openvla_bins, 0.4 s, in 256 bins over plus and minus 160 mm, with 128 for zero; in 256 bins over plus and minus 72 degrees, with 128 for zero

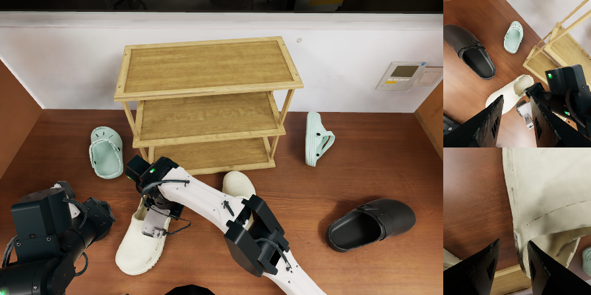R -160 192 761, -9 54 84, -96 -28 7, 43. L -273 143 553, -13 -13 98, 75 -66 1, 41. Camera 786, 0 -59 -80

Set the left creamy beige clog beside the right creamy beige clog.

121 132 141 130 125 130 116 128 128 128 128 128 128 115
